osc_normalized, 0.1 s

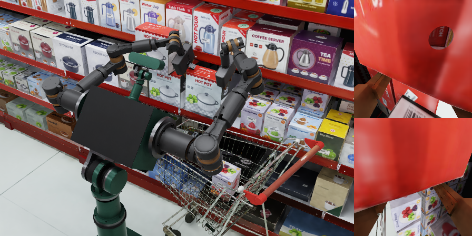R 777 -147 250, 44 10 -89, 90 -1 44, 50. L 777 86 246, 44 -4 -90, -90 -2 -44, 51. Base. Head 0 30. Camera -828 -906 1237, 69 46 -56, 55 -83 0

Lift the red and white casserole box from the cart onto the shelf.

[0.006, -0.006, -0.032, 0.000, 0.000, 0.000, -0.40, 0.006, 0.003, -0.030, 0.004, -0.003, 0.003, -0.38, 0.000, 0.000, 0.000, 0.000, 0.000]
